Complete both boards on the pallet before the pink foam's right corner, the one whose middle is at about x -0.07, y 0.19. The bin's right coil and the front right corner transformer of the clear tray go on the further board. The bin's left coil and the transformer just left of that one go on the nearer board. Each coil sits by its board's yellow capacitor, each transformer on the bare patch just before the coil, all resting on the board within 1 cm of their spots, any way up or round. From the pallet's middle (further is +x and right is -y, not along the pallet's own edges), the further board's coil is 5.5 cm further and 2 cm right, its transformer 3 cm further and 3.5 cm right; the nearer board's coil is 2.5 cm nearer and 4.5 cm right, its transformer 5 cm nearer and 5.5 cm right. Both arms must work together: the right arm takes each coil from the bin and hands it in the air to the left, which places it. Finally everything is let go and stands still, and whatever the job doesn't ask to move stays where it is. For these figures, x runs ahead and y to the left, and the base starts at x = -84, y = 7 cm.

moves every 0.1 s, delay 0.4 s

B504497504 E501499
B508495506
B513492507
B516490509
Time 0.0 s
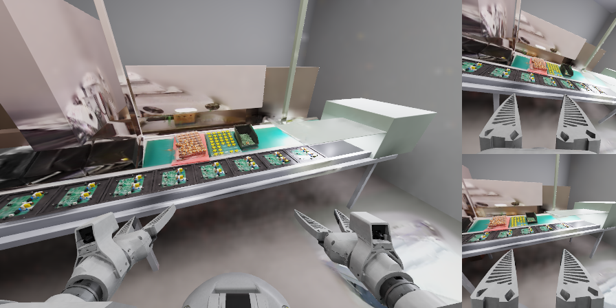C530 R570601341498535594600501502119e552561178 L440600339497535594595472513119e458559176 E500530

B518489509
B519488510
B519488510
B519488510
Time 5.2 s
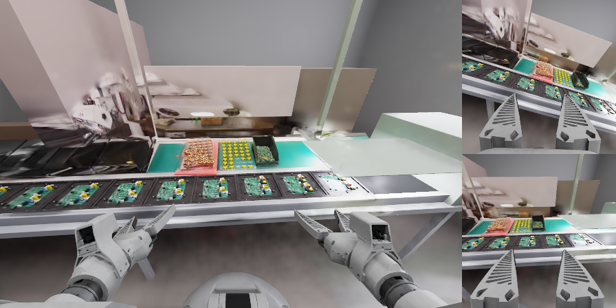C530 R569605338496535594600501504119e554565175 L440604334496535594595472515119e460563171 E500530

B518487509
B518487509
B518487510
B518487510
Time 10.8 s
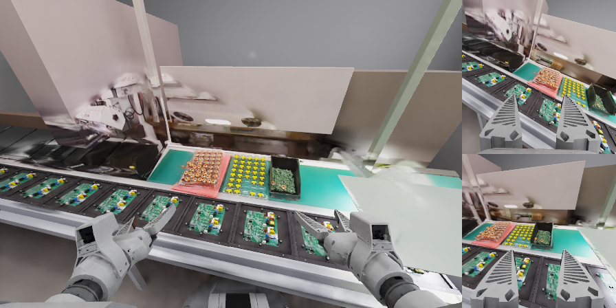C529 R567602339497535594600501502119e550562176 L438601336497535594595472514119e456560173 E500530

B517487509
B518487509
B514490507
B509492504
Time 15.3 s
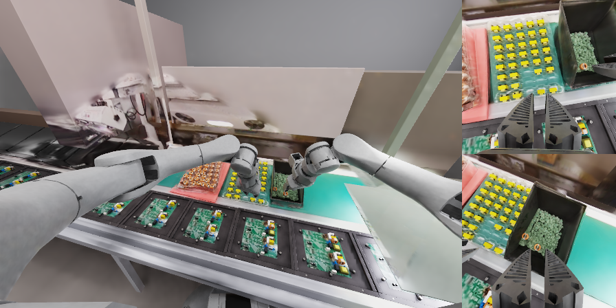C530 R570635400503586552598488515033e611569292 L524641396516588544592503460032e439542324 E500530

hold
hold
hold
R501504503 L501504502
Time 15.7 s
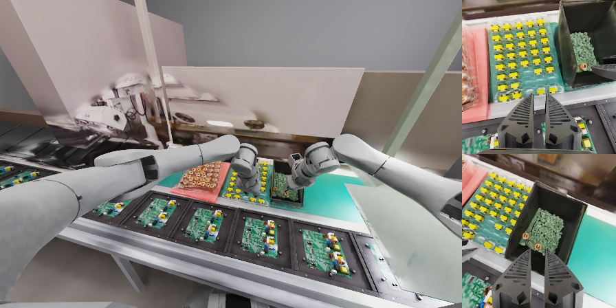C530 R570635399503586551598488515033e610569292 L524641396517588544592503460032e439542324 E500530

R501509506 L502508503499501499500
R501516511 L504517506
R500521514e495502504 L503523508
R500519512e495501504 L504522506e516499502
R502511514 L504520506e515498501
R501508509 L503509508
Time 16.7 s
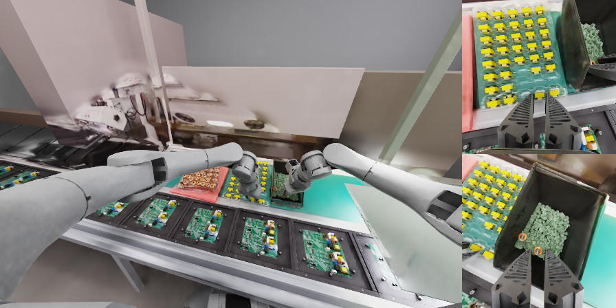C530 R570646404502586551598488515033e608570293 L527651400518589542591500460032e445543325 E500530

R501499502501500500493 L499501501500500501491
R501499501500500500493 L499501500500501500491
R502500501500500499494 L498501499
R501494497500500499504 L497496497
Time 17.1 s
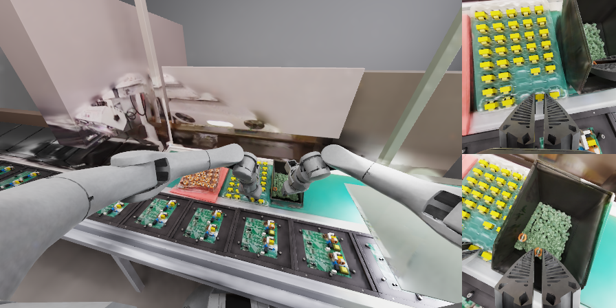C530 R570647405502586551598488516018e607571294 L527652401518589543591500460023e446543325 E500530

R500487494500500500490 L497492495
R498476486 L493483488
R499469479499500502504 L488476482499500501490
R494467476496499509500 L475480473497498502490
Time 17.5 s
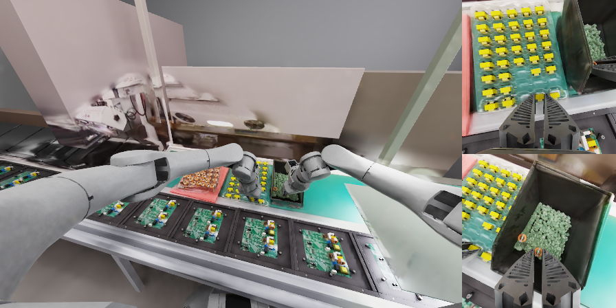C530 R570647405502586551598488516018e607570293 L527652401519589543591500459023e446543325 E500530

R491468476494498514500 L466486467496498502490
R488469477493498518500 L457493462494498502490e458482494
R485469477492498521500e521473491 L453496459493497502490e461463495
R486470477491499522500e518475492 L451488467495496503490
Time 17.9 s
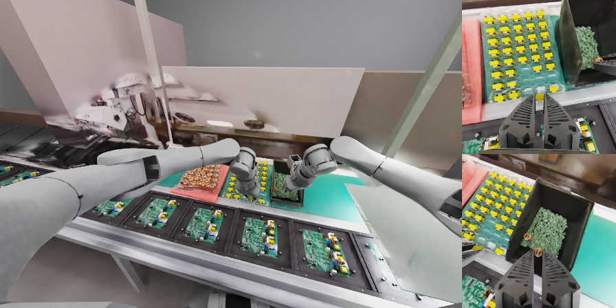C530 R567635398496587549599495516017e613566291 L522644393517590541592501460023e436540324 E500530

R488467479491499521500 L453484469496496502490
R486467479491499522500 L453489464495496502490e467463486
R484467479491498523500 L453489464495496503490e470464484
R484468478491498523500 L457486469496496502490
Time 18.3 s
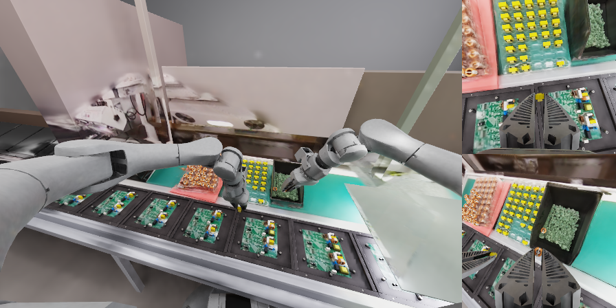C530 R560624388472588539596523519017e619559288 L507643377513594532593500463023e423533321 E500530

R483469477490498523500 L458490467495496502490
R483470476490498523500 L467501472495497501490e481484485
R480469476491498523500e502498498 L479506484498498501490
R479470475490498523500e507489495 L491507494
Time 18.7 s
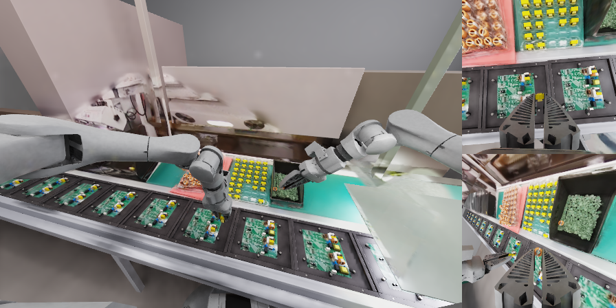C530 R553611379443578526582555516017e622555286 L488640361508597525594501467023e411521316 E500530

R484468477491498522500 L497509498
R487463484493499521500 L499507498e507488504
R486464483493499521500 L500504498e509482505
R490473488495499515500 L503493508
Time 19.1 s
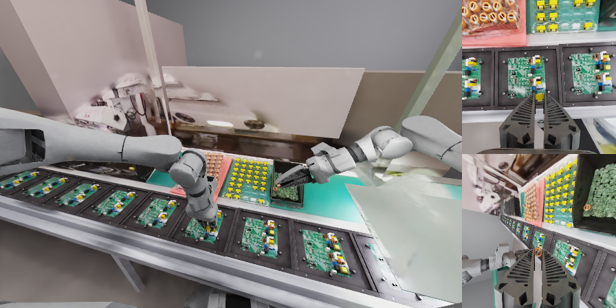C530 R544600368419557514558581508017e623554286 L477641351505598520596501471023e404516311 E500530

R494483492497499510500 L502496503
R498490497499500505500
R500498499 L501501498e505492502
L501501498e505491502
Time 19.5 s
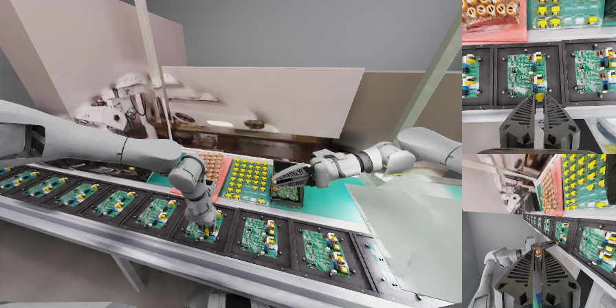C530 R537587359405529505529596497017e625551284 L476643351504598520596502471022e406513312 E500530

L502496503
hold
hold
hold
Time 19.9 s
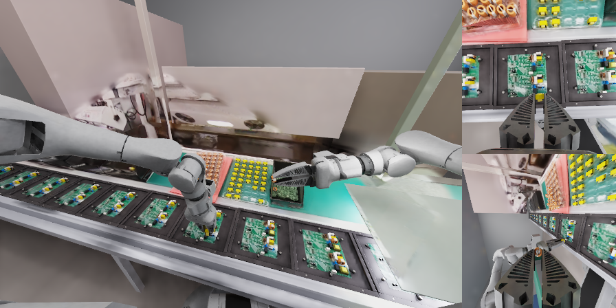C530 R536585358403526505525597496017e625550284 L476644350504598520596501471022e406511312 E500530

hold
hold
hold
hold
hold
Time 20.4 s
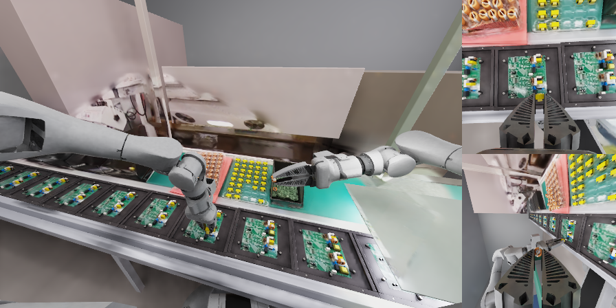C530 R536585358403525505525597496017e625550284 L476643351505598520596502471022e407510312 E500530

L500505500
L501510500
L500518501
L500523502e513502509
L499521501e514498509
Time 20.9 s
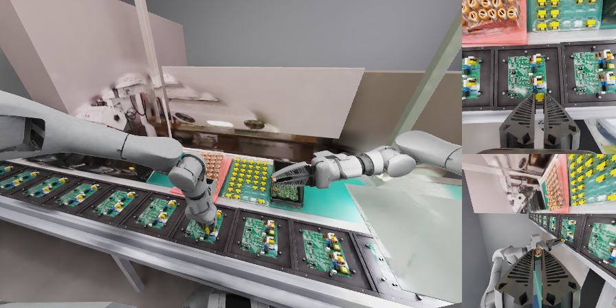C530 R536585358403525505525597496017e625550284 L476643350505598520596501471022e407510313 E500530

L501511508
L500507507
L499507503
L499504502501501500514e506496502
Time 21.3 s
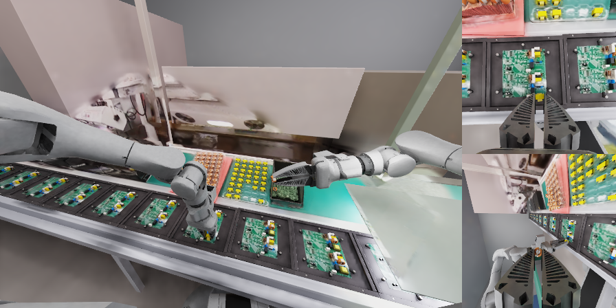C530 R536585358403525505525597496017e625550284 L477651349505598518596501471022e410512315 E500530

L498502503501501500508e505494502
L500497507
L500499504
L499500503
